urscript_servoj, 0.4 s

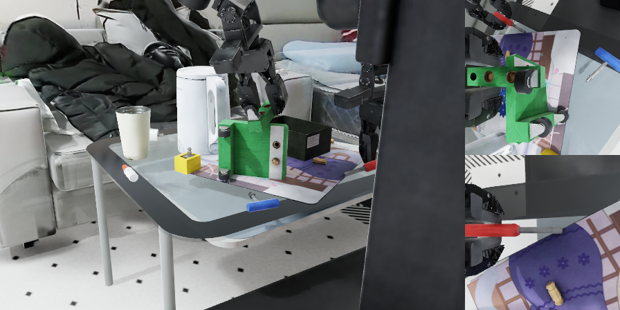R joints -1 -57 70 -133 39 75 50, 134 -260 15, 0 -7 -100, 100 -3 0, 21. L joints -61 42 -88 -126 -74 -52 -46, 242 -1 158, 9 -39 -92, 83 53 -15, 30. Camera -527 573 387, 80 -50 -33, -53 -85 0
servoj([-0.0232, -1.0016, 1.2161, -2.3246, 0.6786, 1.3093, 0.8809]) # right
rq_move(190) # right
servoj([-1.0565, 0.7406, -1.5402, -2.1953, -1.2940, -0.9157, -0.8105]) # left
rq_move(162) # left

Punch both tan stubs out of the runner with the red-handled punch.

servoj([-0.0390, -1.0272, 1.2300, -2.3779, 0.7145, 1.3418, 0.9329]) # right
rq_move(255) # right
servoj([-1.0565, 0.7492, -1.5163, -2.2063, -1.2442, -0.8740, -0.8285]) # left
rq_move(255) # left
